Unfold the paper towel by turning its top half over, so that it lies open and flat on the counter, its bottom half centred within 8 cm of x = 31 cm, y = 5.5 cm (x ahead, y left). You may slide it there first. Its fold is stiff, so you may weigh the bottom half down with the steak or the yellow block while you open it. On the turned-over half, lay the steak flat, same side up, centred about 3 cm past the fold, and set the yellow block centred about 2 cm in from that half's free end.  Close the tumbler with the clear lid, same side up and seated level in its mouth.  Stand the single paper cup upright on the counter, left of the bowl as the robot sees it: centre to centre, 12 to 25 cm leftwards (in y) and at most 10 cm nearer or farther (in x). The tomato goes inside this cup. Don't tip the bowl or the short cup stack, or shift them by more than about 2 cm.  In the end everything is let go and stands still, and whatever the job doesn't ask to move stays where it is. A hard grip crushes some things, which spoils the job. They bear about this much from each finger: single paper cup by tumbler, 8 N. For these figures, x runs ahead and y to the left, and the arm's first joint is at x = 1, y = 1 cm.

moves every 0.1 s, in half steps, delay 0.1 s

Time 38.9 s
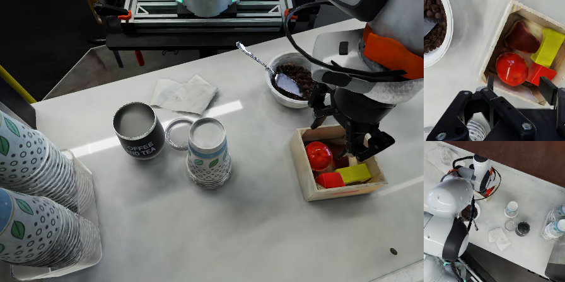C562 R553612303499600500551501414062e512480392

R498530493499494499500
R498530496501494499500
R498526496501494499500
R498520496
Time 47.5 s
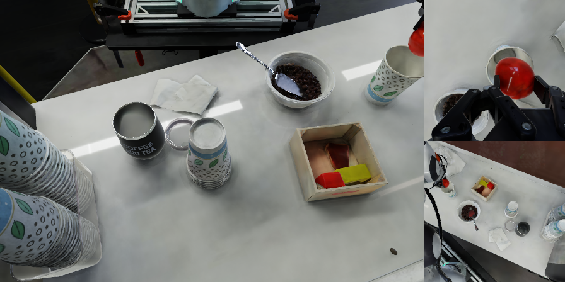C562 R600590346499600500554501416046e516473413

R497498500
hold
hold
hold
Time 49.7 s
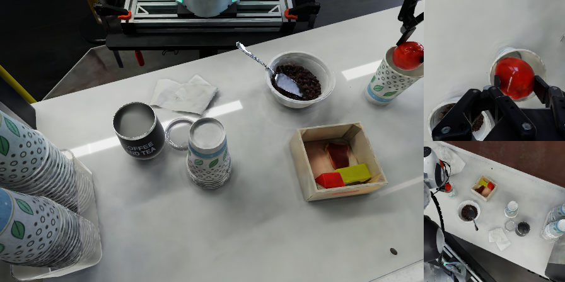C562 R599601347501600501553501416046e518474409

R501530487
R501526487
R502520489
R504516487496500504514
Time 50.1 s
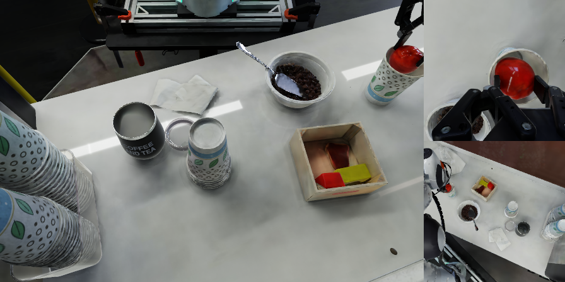C562 R598603347501600501553501416046e519475408

R504512487496500504509
R502512489497500503509
R504512490
R505512491
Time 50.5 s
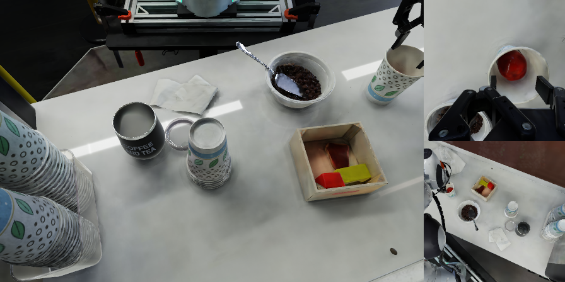C562 R598604346500600501553500415055e519475408

R505508491
R507504496
R507500496
R506498497
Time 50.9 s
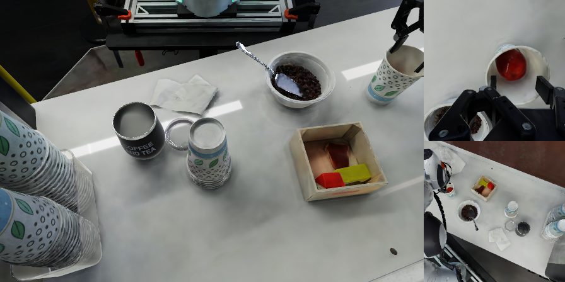C562 R598605345500600500553500415055e520476406

hold
hold
hold
R497498503
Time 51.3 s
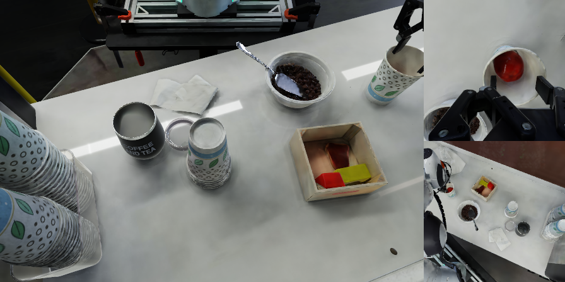C562 R599605345500600500553500415055e520476406

R497498503
R497498503
R497498503
R497498503
R497498503
R497498503
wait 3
R499476501500500500485
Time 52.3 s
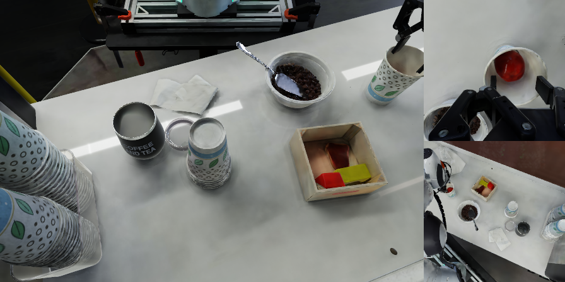C562 R599605345500600500553500415055e520476406

R499452501500500500485
R494430492499502499488
R488416483497504497500
R472440463496508496500
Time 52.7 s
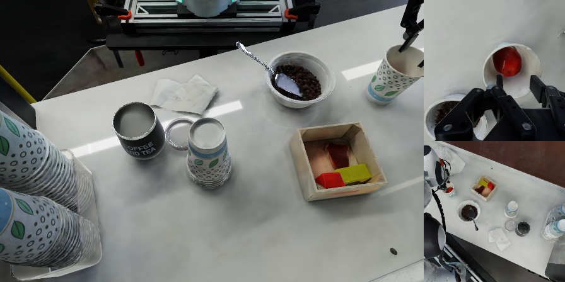C562 R599600344499600499553500415039e519475408

R457468443496512496500
R447496431497516494500
R443514424497516494500
R447520420494516495500
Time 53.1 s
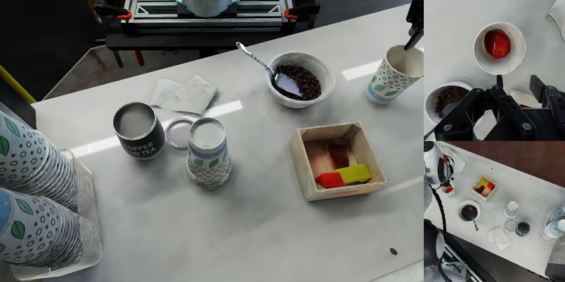C562 R593594336499600496547497412039e516473410

R452526417493516493500
R454530415493514493500
R455530414491516495500
R456530409491516495500
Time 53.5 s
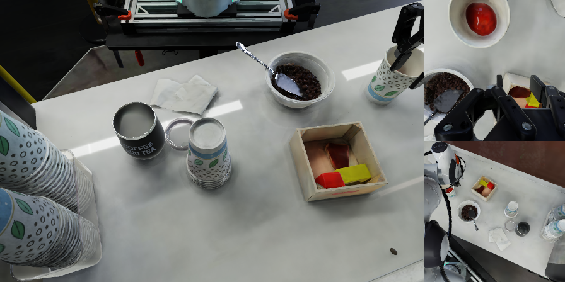C562 R583596323500600494538494407039e514474406

R458528408491516495500
R459526406491516495500
R459526406490518493500
R463528411490516493500
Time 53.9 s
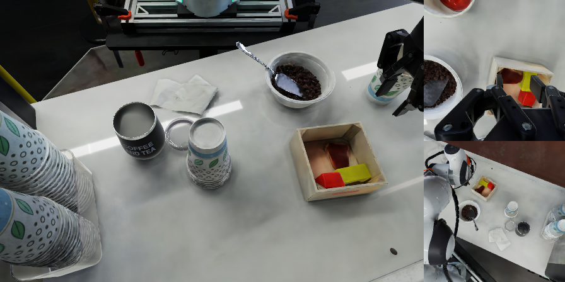C562 R575598311501600490529490405039e514476402

R468530420491514495500
R475528430493512496500
R481526441494510495500
R490522452494508495500
